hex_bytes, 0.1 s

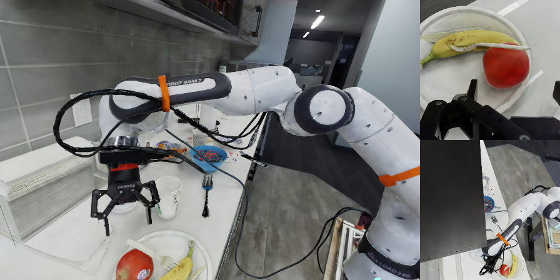R -142 401 347, 30 75 -59, -85 -8 -52, 89. Camera 500, 4 40 91, 99 -11 0

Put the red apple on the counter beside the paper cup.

7F67FD8B68037F07E6001
